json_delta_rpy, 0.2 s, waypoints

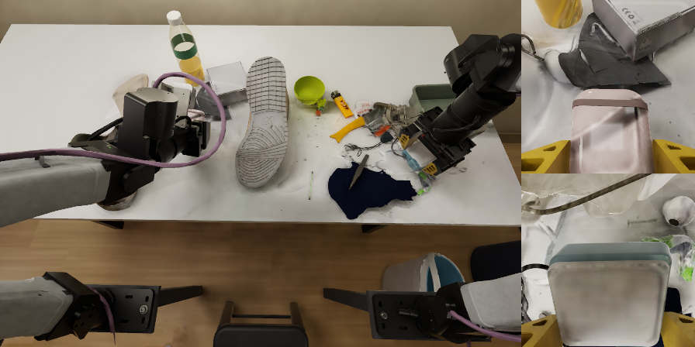R 303 -322 69, -4 1 -100, -87 -50 3, 54. L 368 165 75, 76 -12 -63, -16 -99 0, 45. Camera 57 2 542, 39 1 -92, 2 -100 -1

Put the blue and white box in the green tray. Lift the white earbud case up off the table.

{"right": {"position": {"x": 3.7, "y": -2.9, "z": 11.4}, "rotation": {"roll": -0.4, "pitch": -2.0, "yaw": 0.1}, "grip": 0.52}, "left": {"position": {"x": -2.9, "y": 1.2, "z": 2.8}, "rotation": {"roll": -0.2, "pitch": -0.3, "yaw": 0.4}, "grip": 0.44}}
